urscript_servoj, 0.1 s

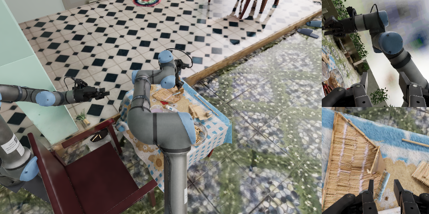R joints -64 -136 -60 -63 75 38, 837 -202 125, 30 -15 -94, -25 -96 8, 33. L joints -79 -99 -131 -88 -19 70, 514 91 266, 41 -89 22, -42 3 91, 50. Camera -53 -496 1087, 57 26 -78, 42 -91 0
servoj([-1.1195, -2.3712, -1.0397, -1.0932, 1.3021, 0.6569]) # right
rq_move(158) # right
servoj([-1.3814, -1.7343, -2.2810, -1.5316, -0.3271, 1.2270]) # left
rq_move(109) # left

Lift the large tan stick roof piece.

servoj([-1.1077, -2.5712, -0.6440, -1.4524, 1.2429, 0.9408]) # right
rq_move(157) # right
servoj([-1.5254, -1.8642, -2.2157, -1.6588, -0.5646, 1.3143]) # left
